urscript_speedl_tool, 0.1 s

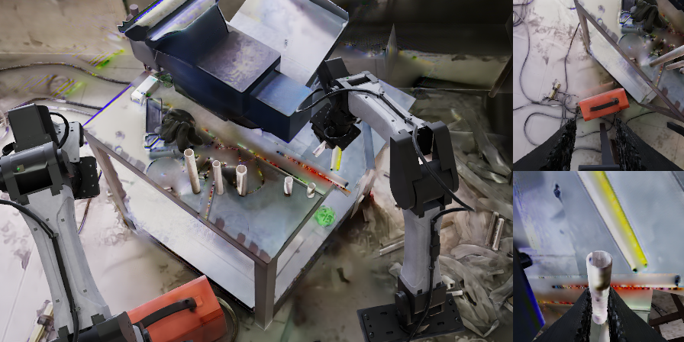R 162 1033 711, -12 98 16, 72 20 -67, 15. L -318 806 469, -8 89 45, 99 1 16, 37. Camera 1106, 0 85 52, 100 0 0

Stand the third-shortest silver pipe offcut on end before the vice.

speedl(in_tool([-0.030, -0.037, -0.082, 0.35, 0.58, -0.08]), a=5) # right
rq_move(255) # right
speedl(in_tool([0.000, 0.000, 0.000, 0.00, 0.00, 0.00]), a=5) # left
rq_move(151) # left
